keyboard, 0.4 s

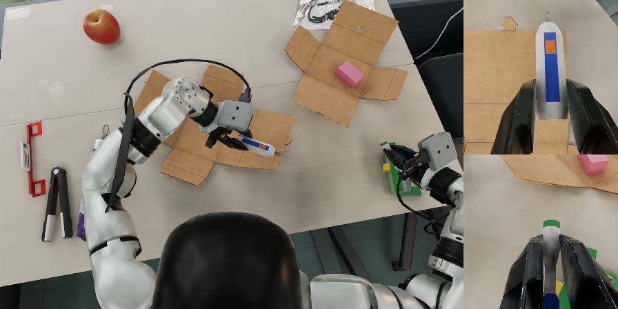R 342 563 193, -40 57 72, 88 1 48, 13. L 30 546 207, 70 67 -25, -34 1 -94, 24. Camera 671, 0 95 31, 100 0 0

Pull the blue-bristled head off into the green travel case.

R> d43 f14 s2 k2 e12 l1 x13 L> x15
